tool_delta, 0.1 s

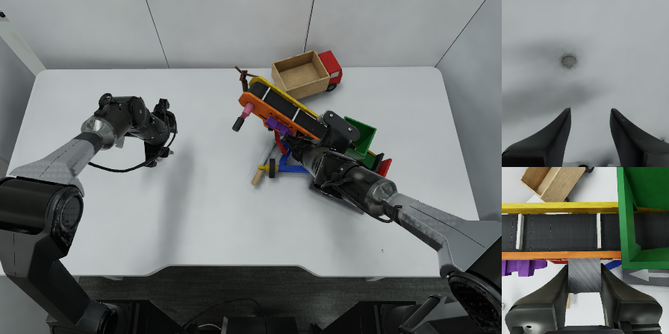R 114 706 348, -6 80 59, 83 37 -42, 30. L -209 759 402, 15 96 23, 18 -26 95, 45. Camera 847, -2 92 40, 100 2 0

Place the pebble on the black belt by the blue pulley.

R500500500500500500470 L518485508507507511501
